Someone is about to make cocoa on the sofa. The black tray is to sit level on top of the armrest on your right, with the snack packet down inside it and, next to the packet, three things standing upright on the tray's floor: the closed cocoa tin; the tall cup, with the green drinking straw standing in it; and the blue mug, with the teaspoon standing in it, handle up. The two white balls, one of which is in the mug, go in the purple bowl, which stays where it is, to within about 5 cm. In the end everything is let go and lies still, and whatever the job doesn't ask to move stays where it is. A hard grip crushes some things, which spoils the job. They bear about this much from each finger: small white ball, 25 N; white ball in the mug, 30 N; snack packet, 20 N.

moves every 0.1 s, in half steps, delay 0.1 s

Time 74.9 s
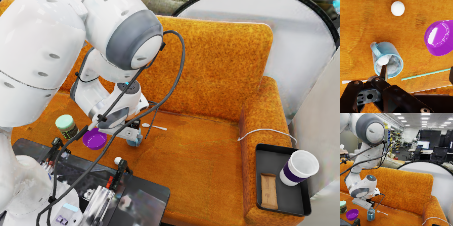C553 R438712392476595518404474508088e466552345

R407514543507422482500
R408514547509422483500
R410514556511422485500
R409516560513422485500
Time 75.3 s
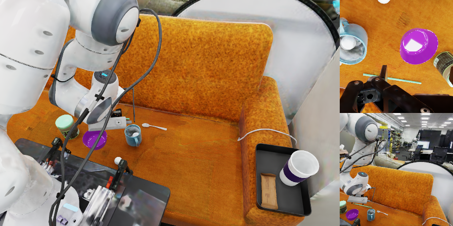C553 R418713397475596513407480468088e453552357

R409518564513422487500
R409522564513422489500
R407524565511420491500
R407526567511420493500
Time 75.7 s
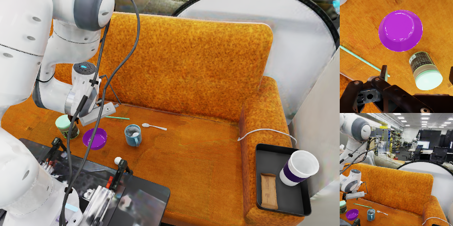C553 R402713403474596511424486437088e441552364

R407530569511420493500
R405534571513422493500
R403542569512424495500
R403548569510428495500
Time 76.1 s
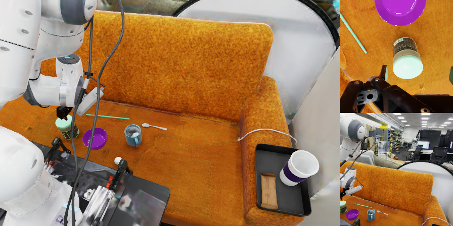C553 R383713411472596506459493409088e430555369

R419566560508442497500
R440582552506456496500
R467590540504474498500
R488592531502486496500
